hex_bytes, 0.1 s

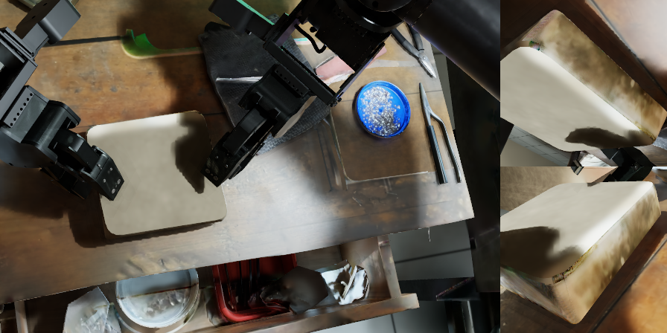R 154 673 152, -48 59 -65, 51 79 35, 42. L 11 672 126, 68 60 -42, 61 -78 -13, 41. Camera 730, 26 94 22, 96 -27 0

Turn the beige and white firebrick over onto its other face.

80080D7FD7F5801812A4880C80080F7FF7FA7FCA5D
